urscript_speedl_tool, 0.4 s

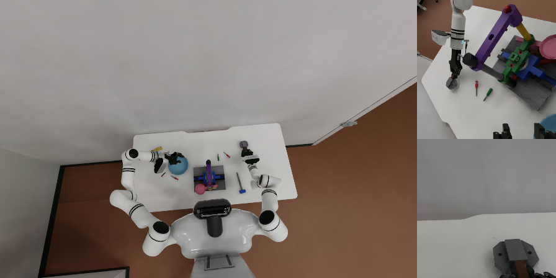R 268 1363 438, -13 49 86, 99 0 15, 14. L -192 1152 307, 66 74 13, -53 59 -61, 38. Camera 1396, -1 93 36, 100 1 0

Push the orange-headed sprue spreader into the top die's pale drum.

speedl(in_tool([0.096, -0.021, -0.063, 0.02, -0.03, 0.02]), a=5) # right
rq_move(255) # right
speedl(in_tool([-0.017, 0.072, -0.016, -0.13, -0.13, -0.46]), a=5) # left
rq_move(86) # left
